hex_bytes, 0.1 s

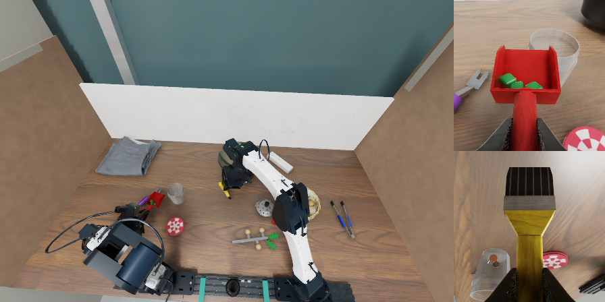R 9 723 430, -36 93 -11, 25 -1 -97, 17. L -323 753 323, 35 38 86, 93 -8 -35, 16. Camera 882, 2 74 67, 100 -2 0

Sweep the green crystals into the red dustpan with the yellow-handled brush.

800800800800800800FC68057FB80080380E80CFFF
